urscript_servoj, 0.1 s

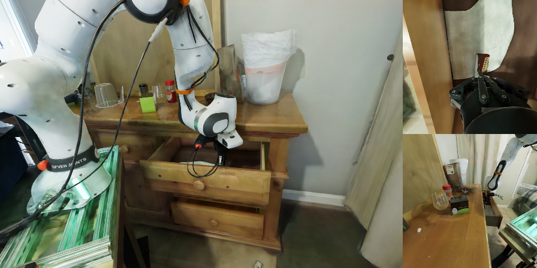R joints -13 45 14 -127 -27 168 59, 487 64 -197, -4 8 -100, 58 82 5, 0. Camera 222 -584 342, 25 86 -45, 95 -32 -8
servoj([-0.2287, 0.7849, 0.2358, -2.2153, -0.4635, 2.9357, 1.0239])
rq_move(255)

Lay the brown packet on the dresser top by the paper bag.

servoj([-0.2273, 0.7842, 0.2303, -2.2191, -0.4685, 2.9480, 1.0228])
